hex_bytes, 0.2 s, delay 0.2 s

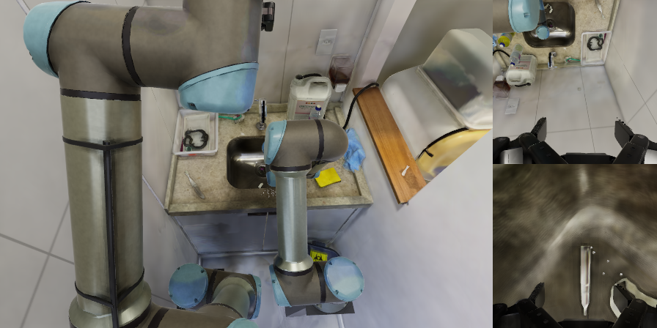R 171 1187 686, 26 96 6, -71 23 -66, 87. L -37 273 489, -8 71 70, -100 -10 -2, 88. Camera 1062, -1 84 55, 100 2 0

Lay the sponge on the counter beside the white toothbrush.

8EC7916807B47D8678001800800800800800800000
